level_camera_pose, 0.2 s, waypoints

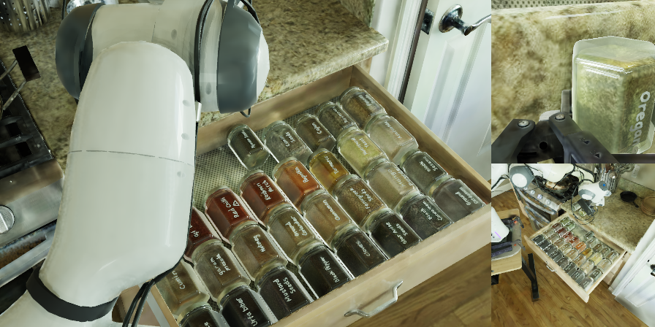R -149 815 924, -44 88 -16, -76 -46 -45, 60. Camera 852, 0 74 67, 100 0 0
R463704481456588484424454455060

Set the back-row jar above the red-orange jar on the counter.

R463704481456588484424454455078
